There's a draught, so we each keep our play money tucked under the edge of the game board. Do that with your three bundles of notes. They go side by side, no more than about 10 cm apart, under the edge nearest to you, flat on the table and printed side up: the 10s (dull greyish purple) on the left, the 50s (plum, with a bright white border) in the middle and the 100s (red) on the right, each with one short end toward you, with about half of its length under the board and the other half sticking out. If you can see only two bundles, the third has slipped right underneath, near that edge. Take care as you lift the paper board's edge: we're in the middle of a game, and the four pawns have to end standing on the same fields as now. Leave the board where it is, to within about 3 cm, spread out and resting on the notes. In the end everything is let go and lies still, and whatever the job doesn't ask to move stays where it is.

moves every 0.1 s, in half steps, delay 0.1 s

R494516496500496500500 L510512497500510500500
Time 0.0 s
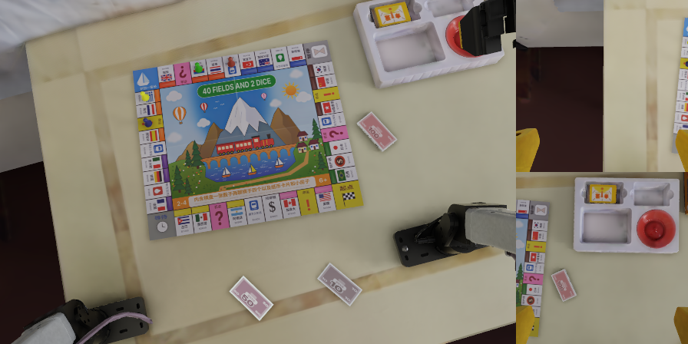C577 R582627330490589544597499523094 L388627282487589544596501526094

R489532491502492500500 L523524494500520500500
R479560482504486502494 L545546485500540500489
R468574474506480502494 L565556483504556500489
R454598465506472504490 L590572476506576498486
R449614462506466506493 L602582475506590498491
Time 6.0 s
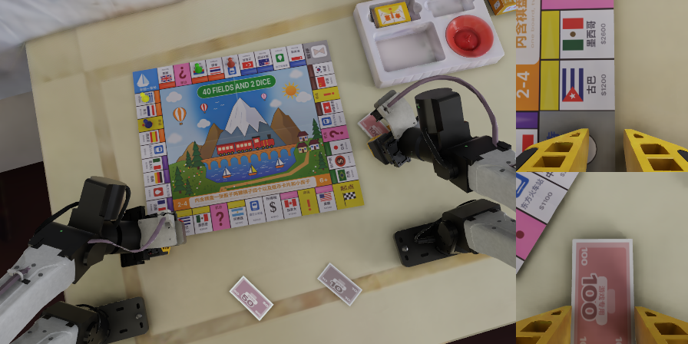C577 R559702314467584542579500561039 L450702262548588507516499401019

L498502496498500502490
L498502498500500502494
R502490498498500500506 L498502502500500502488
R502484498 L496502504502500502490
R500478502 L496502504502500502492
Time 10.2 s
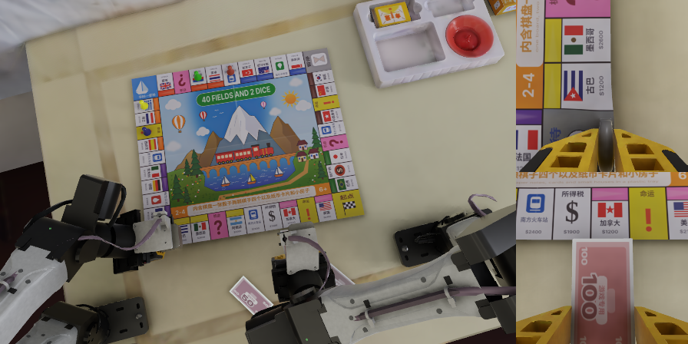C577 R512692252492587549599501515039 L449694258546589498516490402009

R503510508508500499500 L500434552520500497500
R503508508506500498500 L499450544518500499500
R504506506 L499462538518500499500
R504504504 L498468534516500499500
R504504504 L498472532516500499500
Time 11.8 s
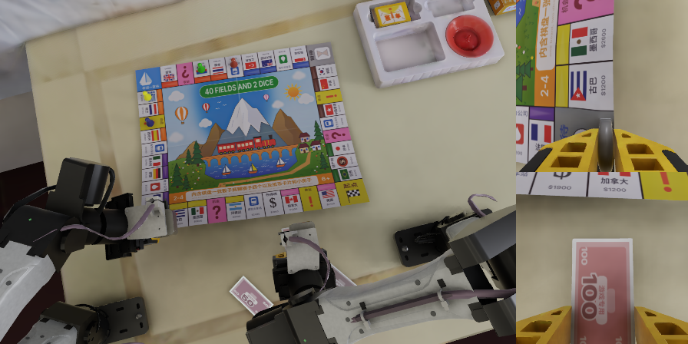C577 R513694253493585552599500515039 L449686265547588505515498401009

R490516553
R487516573
R489512573502494496500
R492508564502492496500
R493504542502492498500
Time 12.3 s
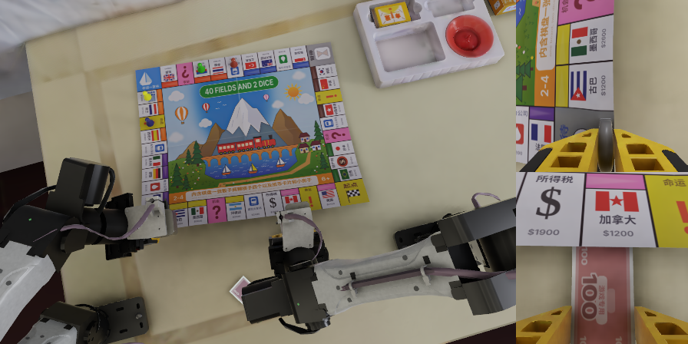C577 R511699264493586551599500514039 L449686265547588505515498401009

R494502528502494498500
R495502516
R495506514
R499504512
R499502512
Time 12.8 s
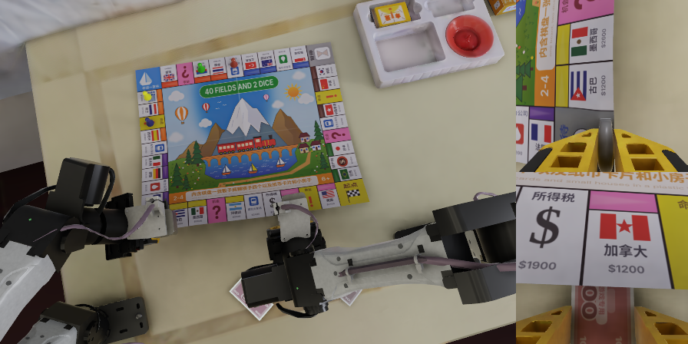C577 R511701266492586551599499517039 L449686265547588505515498401009

R499500510
R499500510
R499500510
R499500510
R499500508
R500500506
hold
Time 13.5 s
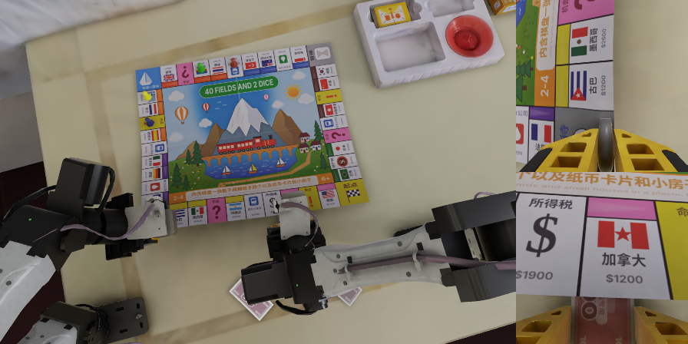C577 R510701268492585552599499517039 L449686265547588505515498401009

hold
hold
R500500500500500500528
R500500500500500500528
R500500500500500500516
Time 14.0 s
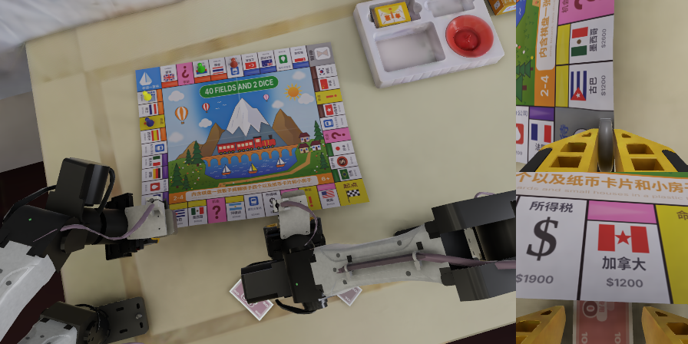C577 R510701268492585552599499517065 L449686265547588505515498401009

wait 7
R496488496
R494476494
R493464479
R491454463
R500452444497494510500
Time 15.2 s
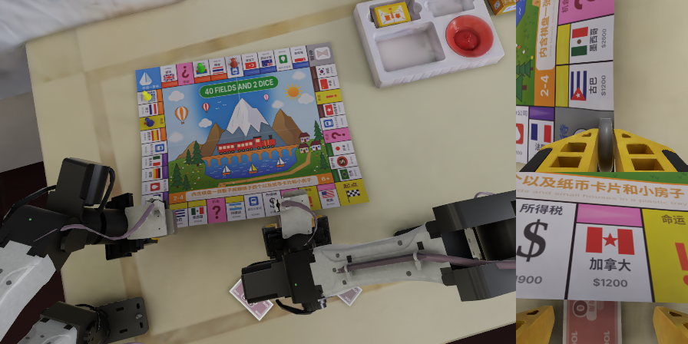C577 R513699267496585553598494517066 L449686265547588505515498401009

R511452429497486514500
R542460415495464514500
R575472409495446510500
R593484408496434506500
R587490408496430504500
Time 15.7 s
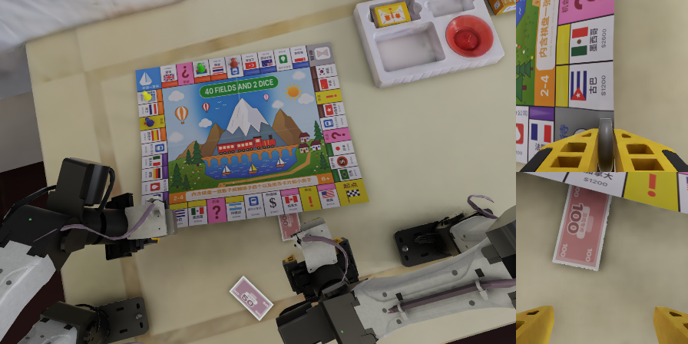C577 R524695251479585549590497544066 L449686265547588505515498401009

R572500419496438504500
R559508428496446504500
R542510447498462502500
R531506460498472502500
R514500475496484502500
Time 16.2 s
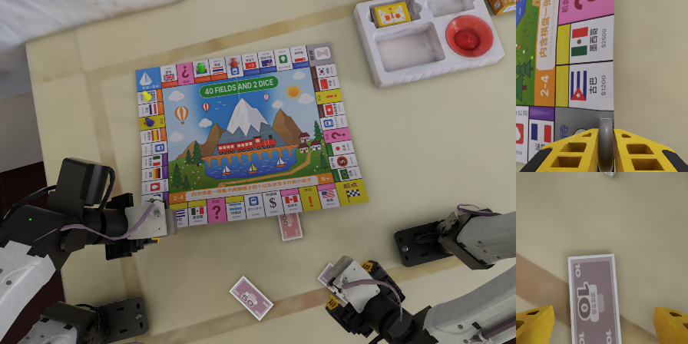C577 R537697238463585538568497573066 L449686265547588505515498401009

R507496486496492502500
R501492490496496504500
R501492490496496504500
R501492490496496504500
R501492492496496504500
R500494494
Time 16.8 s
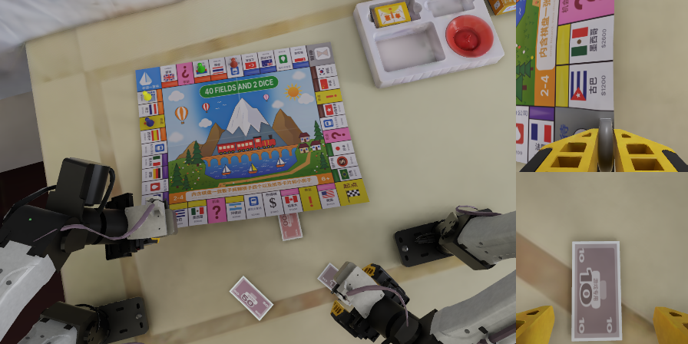C577 R537697236462585536566498575066 L449686265547588505515498401009

R500496496
hold
hold
hold
R500510498
R502520498
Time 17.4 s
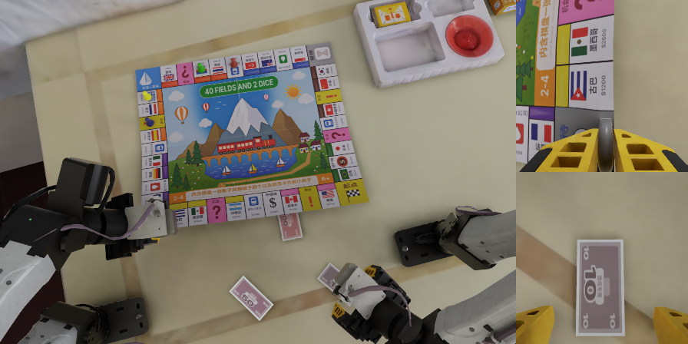C577 R537697236460585534565500576066 L449686265547588505515498401009

R502524500
R504526504
R502524504504502496500
R500522502
R500516502
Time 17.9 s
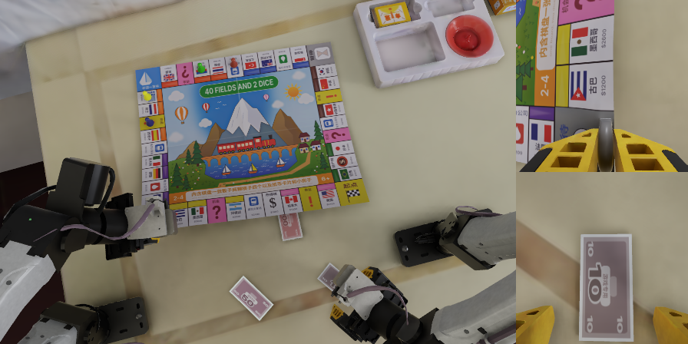C577 R537700235459585533565501576066 L449686265547588505515498401009

R502512504
R502508506
R502508506
R502508506
R502508504
R502506504
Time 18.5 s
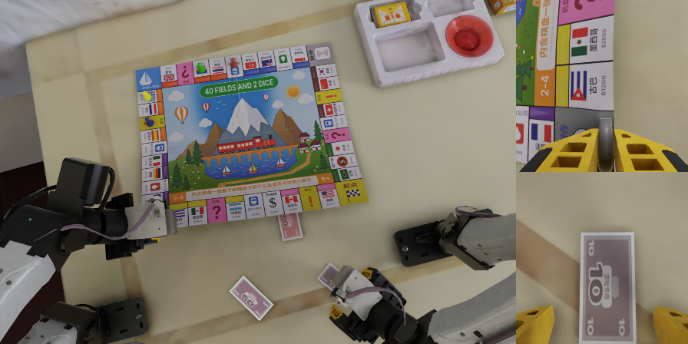C577 R537701235460585534565500576066 L449686265547588505515498401009

R502504502
hold
R500504500
R500506500
R502506502
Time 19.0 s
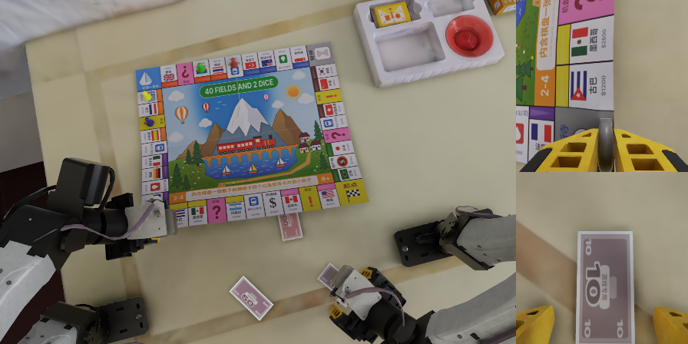C577 R537702235460585535565499576066 L449686265547588505515498401009

R502508502
R502508502
R502510500
R500500500500500500500
R500500500
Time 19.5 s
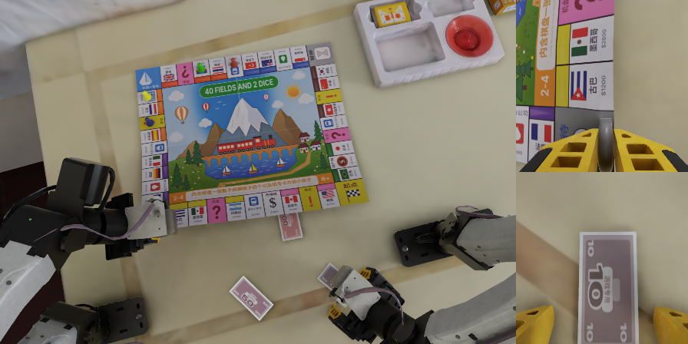C577 R537703235459584535565500576066 L449686265547588505515498401009

hold
hold
R502502498500500498467
R504502498498500496467
R504502498498500496484
R504502498
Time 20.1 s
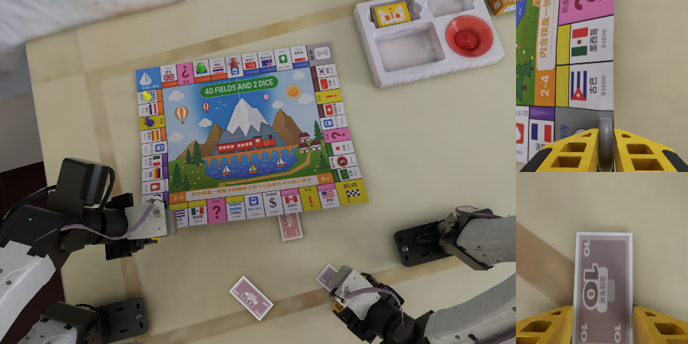C577 R536703235459584535565500576039 L449686265547588505515498401009

R504502498
R504502496
R504482496498500496506
R502462496
R499464492
R485470483491500507500
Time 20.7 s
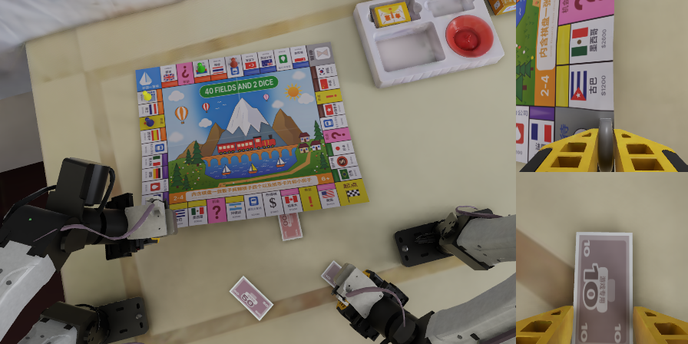C577 R539701236463586536565496576039 L449686265547588505515498401009

R487480489493500508500
R488482493496500506500
R488482493498500506500
R488484495498500506500
R488486493498500506500
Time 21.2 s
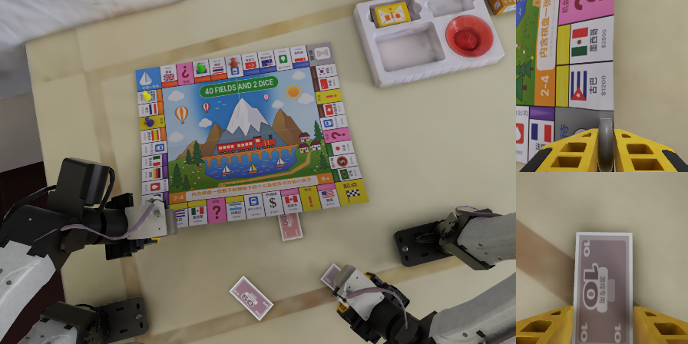C577 R538699235463586534565498576039 L449686265547588505515498401009

R490488497
R492492499
R496496502
R498498502
hold
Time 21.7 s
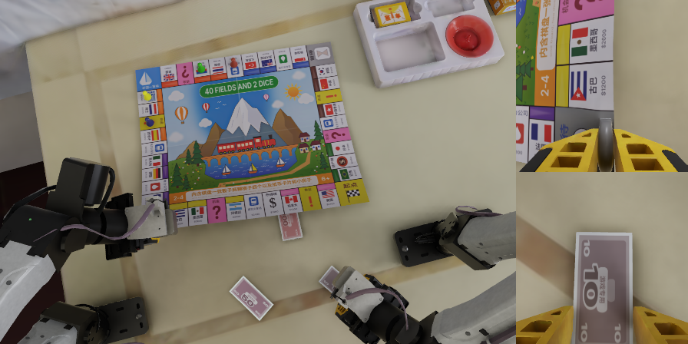C577 R537698234461586533565500576039 L449686265547588505515498401009

hold
hold
hold
hold
R486490503500506500500
R469478508500512500500
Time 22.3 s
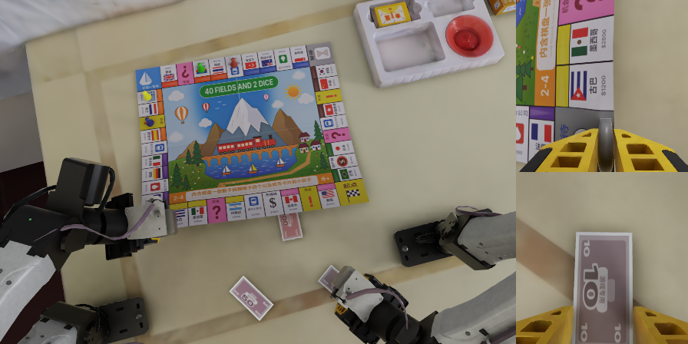C577 R537697235461585534566499576039 L449686265547588505515498401009

R431478517500524502500
R406488527502530500500
R379502540504538496500
R365510545502540494500
R356512546502542494500
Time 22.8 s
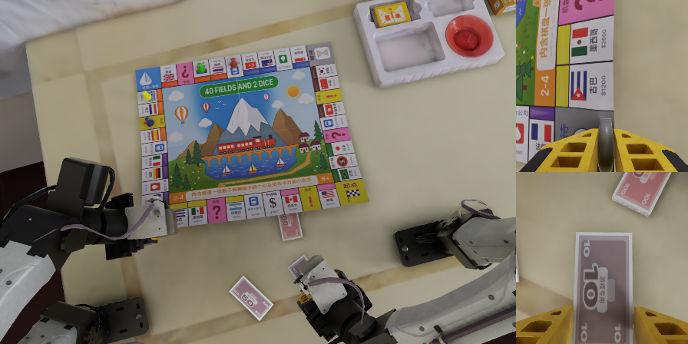C577 R514693240469585542583502556039 L449686265547588505515498401009

R356514546502544494500
R359518542500544496500
R363520538500544500500
R385522542500540502500
R403526543498536502500
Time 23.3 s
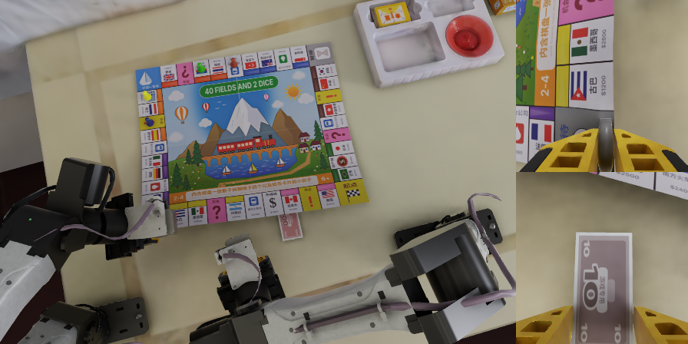C577 R483693249485585550596499529039 L449686265547588505515498401009

R440532550498524500500
R466538556498516500500
R489542543500508498500
R492542530
R501546514
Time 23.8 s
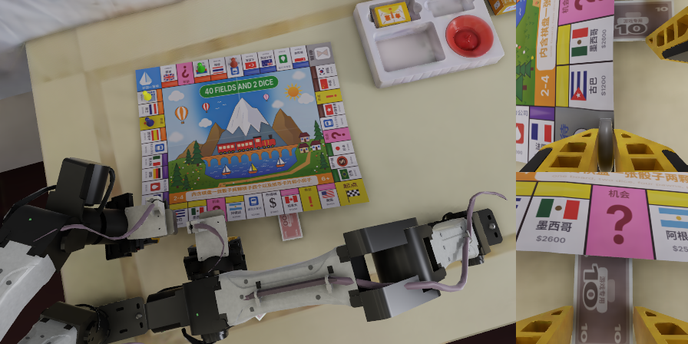C577 R474695259489585551598502517039 L449686265547588505515498401009

R507550509501498492500
R514550507501498490500
R518546507501500488500
R518542507501500488500
R516540505501500490500
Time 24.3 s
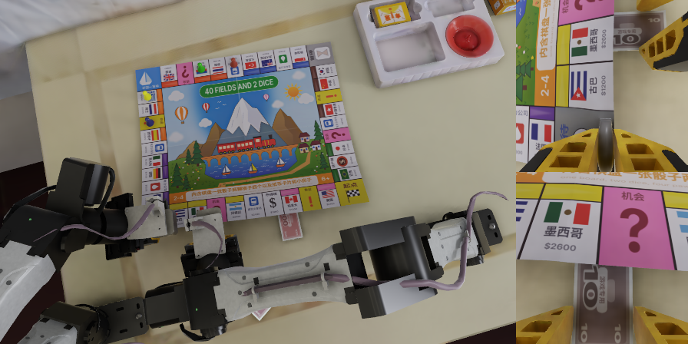C577 R473697259488585551598503518039 L449686265547588505515498401009

R516538505501500490500
R516538505501500490500
R514534505501500492500
R508520503
R504506500
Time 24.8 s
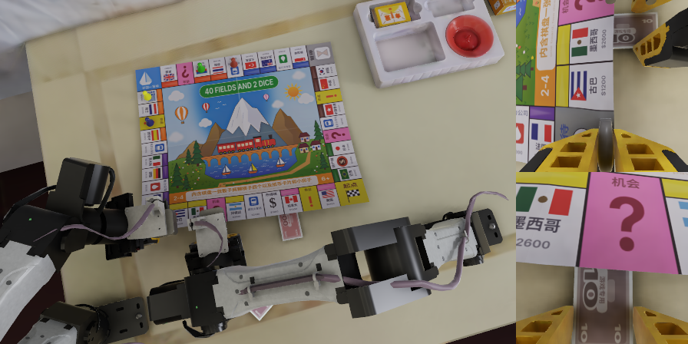C577 R475701260491585552598499518039 L449686265547588505515498401009

hold
R500500498500500500521
R498500498498500500521
R498498498500500500512
hold
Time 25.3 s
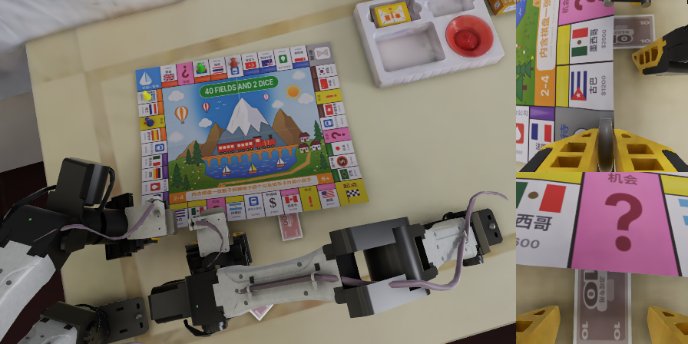C577 R475702260491585552598499519058 L449686265547588505515498401009

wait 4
R496498498
R496498498
R496498498
R496498498
R498498498
hold
hold
hold
R498488498
R494476494
R497466484
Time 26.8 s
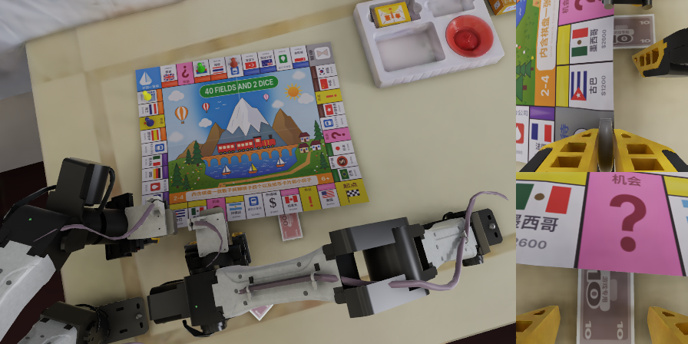C577 R474700260491585552598499519058 L449686265547588505515498401009

R502462476
R515466459498494502500
R524468442498486504500
R548472421498466504505
R567470408498448504505
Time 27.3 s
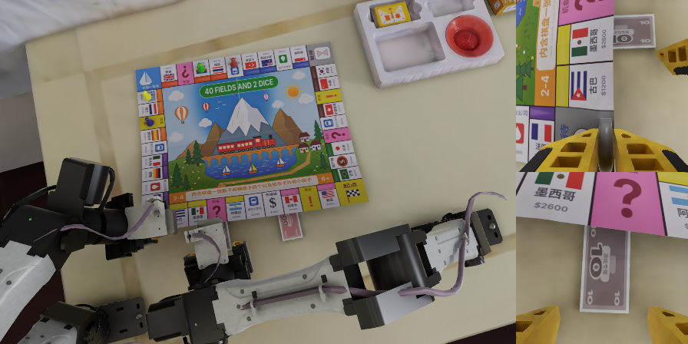C577 R478698252489585551597497526061 L449686265547588505515498401009

R573470405498434504506
R573476407498430500500
R565490424500436496500
R557502438502444496500
R543504457502456496500
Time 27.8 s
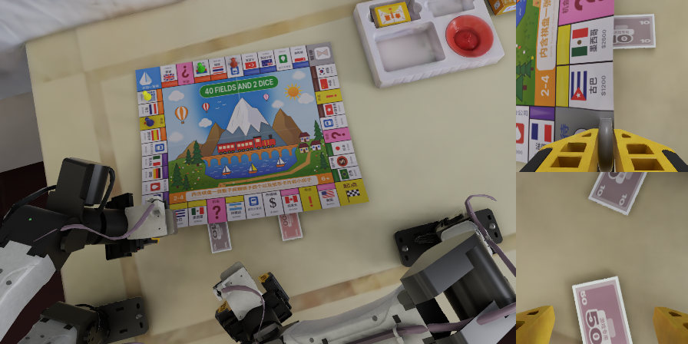C577 R490697233467585541578501563066 L449686265547588505515498401009

R536500468502466496500
R521492483500480498500
R515486491498488500500
R510484497498494502500
R508484497496496504500
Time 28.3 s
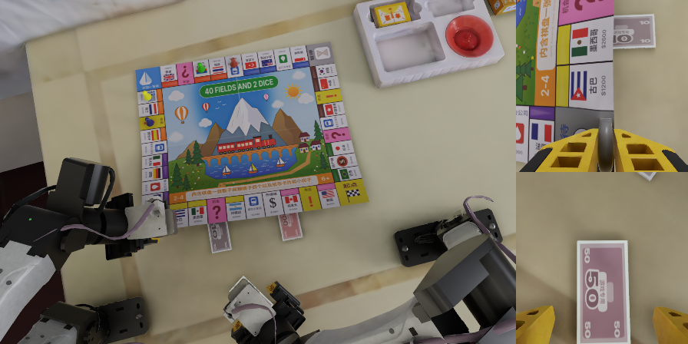C577 R493699230464585538569497572066 L449686265547588505515498401009

R508484497496496504500
R508484497
R506486496
R504492498
hold
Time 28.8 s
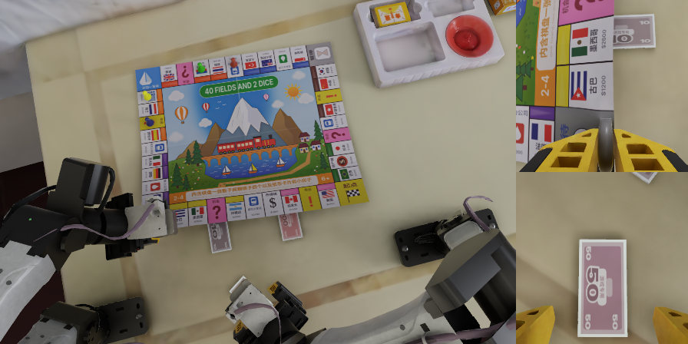C577 R494697229462585536568499573066 L449686265547588505515498401009

hold
hold
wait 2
R500510500
R500520500500502500500
R502526500
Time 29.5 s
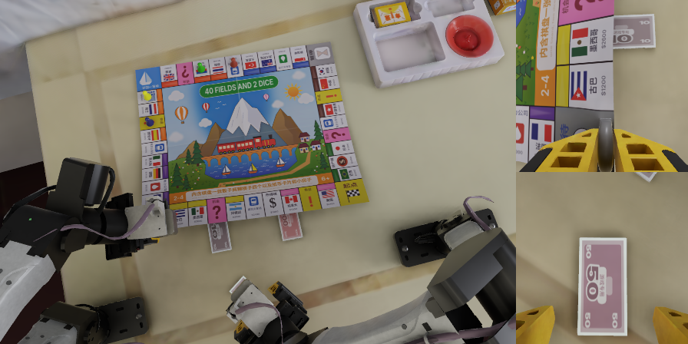C577 R494697229461585535568500574066 L449686265547588505515498401009

R502530500
R504532502
R504536502504502494500
R506536504505502492500
R506534504505502492500
